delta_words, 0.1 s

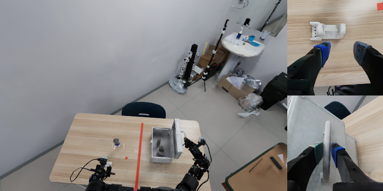R 310 1010 420, -30 34 89, 69 72 -5, 10. L -256 1136 263, 9 82 57, 99 1 -16, 35. Camera 1242, 0 78 63, 100 -1 0

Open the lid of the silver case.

R right 0 tipaway 0 open 18 L right 0 tipaway 0 close 1
